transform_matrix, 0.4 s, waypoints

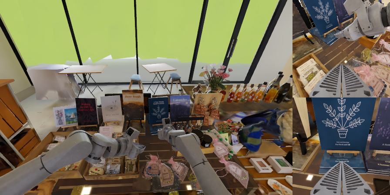R 687 -83 27, 78 13 -61, 16 -99 0, 0. L 503 40 74, 53 -47 -71, -67 -75 0, 0. Base. Camera 48 24 674, 87 0 -50, 0 -100 0
right matrix: 0.606 0.164 0.778 0.687 0.101 -0.986 0.130 -0.083 0.789 0.000 -0.614 0.027; gripper: 0.000
left matrix: 0.530 -0.665 0.526 0.503 -0.472 -0.747 -0.469 0.040 0.705 0.000 -0.710 0.074; gripper: 0.000
base: 0.000 0.000 0.000

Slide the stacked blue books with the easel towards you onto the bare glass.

right matrix: 0.602 0.167 0.781 0.683 0.105 -0.986 0.130 -0.083 0.791 0.003 -0.611 0.026
left matrix: 0.536 -0.653 0.535 0.503 -0.463 -0.757 -0.461 0.041 0.707 0.000 -0.708 0.074
